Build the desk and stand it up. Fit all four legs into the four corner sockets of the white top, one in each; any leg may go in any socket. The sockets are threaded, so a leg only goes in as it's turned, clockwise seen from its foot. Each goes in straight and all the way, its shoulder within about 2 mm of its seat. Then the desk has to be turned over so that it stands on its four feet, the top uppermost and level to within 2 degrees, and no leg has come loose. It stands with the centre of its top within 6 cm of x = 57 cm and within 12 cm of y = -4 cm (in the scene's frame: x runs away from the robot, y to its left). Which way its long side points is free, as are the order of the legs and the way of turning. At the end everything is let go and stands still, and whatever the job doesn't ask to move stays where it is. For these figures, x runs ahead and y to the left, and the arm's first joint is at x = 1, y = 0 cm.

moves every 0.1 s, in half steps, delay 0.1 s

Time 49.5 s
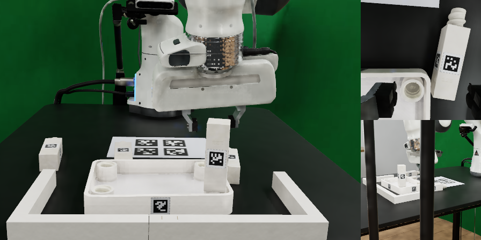C515 R517549424506596528600492506057e507415491

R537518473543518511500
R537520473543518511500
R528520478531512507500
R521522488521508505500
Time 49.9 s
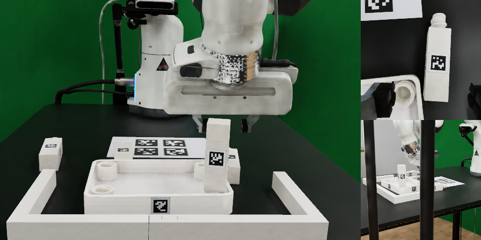C515 R521550421503589546600499495057e510421485

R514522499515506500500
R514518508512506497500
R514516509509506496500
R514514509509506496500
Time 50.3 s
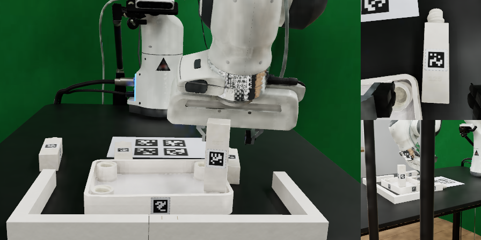C515 R522554421501586550600502494057e513426481

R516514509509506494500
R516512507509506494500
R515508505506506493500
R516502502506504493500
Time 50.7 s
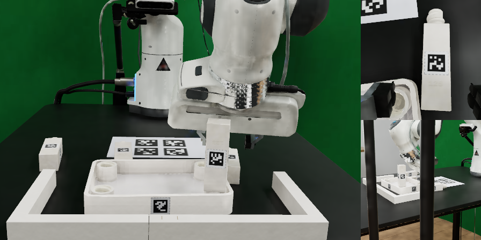C515 R522556422501585552600503493057e513427480

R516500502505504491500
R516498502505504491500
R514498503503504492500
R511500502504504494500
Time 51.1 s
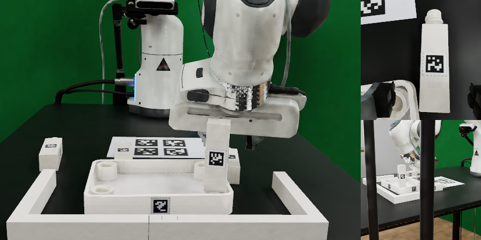C515 R523556422502585553600502492057e513427480

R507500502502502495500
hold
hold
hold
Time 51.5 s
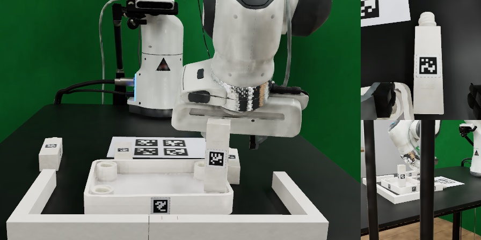C515 R524556422505584554600501491057e513428480

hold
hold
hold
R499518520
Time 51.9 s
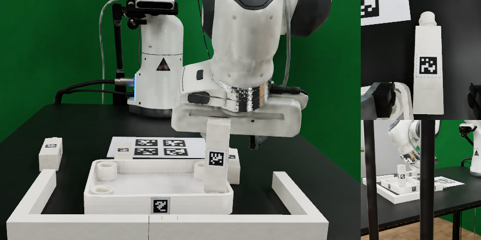C515 R524556422505584554600500491057e513428479

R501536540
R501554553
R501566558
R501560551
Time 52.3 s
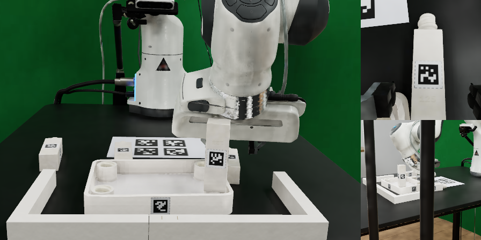C515 R524561427505583555600500491057e514429478

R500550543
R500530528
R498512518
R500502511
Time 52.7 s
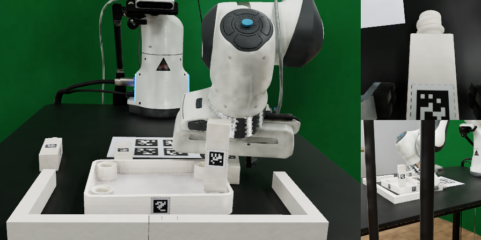C515 R525568431505583556600500491057e515431477

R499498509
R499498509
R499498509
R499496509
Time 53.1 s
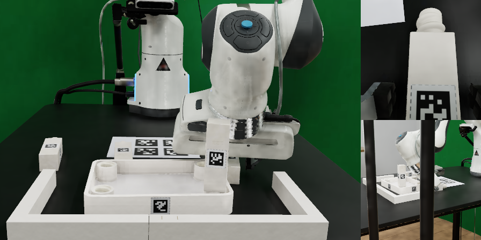C515 R524568431505583555600500491057e515431477

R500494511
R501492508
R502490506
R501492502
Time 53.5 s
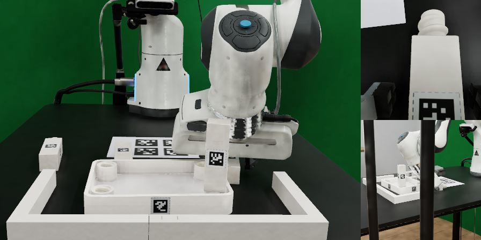C515 R525568432505584554600500491057e515430478

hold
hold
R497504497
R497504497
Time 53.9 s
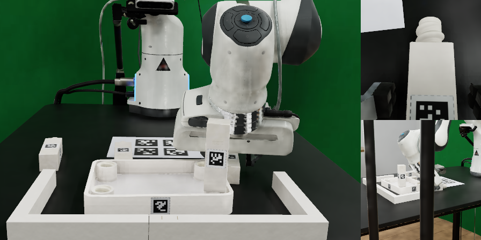C515 R525567432505584554600500491057e515429479

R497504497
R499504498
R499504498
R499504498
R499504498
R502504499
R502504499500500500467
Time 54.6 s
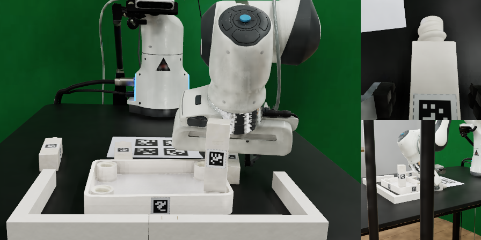C515 R524567432505584554600500491057e515429479

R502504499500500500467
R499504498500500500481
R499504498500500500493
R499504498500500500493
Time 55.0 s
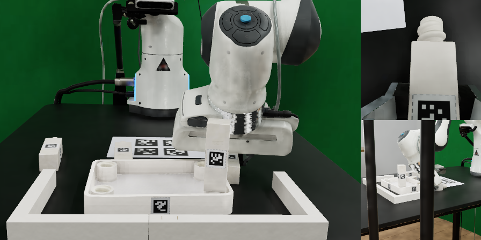C515 R524567432505584554600500491031e515428480

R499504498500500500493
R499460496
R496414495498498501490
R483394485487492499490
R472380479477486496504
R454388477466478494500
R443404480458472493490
